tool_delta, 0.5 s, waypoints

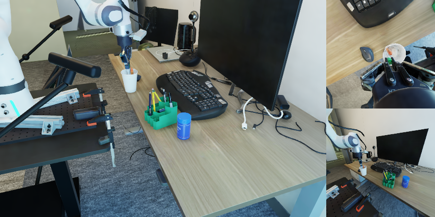R -188 466 1204, 4 100 -2, -14 -1 -99, 18. Camera 599, 0 52 85, 100 0 0

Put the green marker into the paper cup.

R500499499500500500485
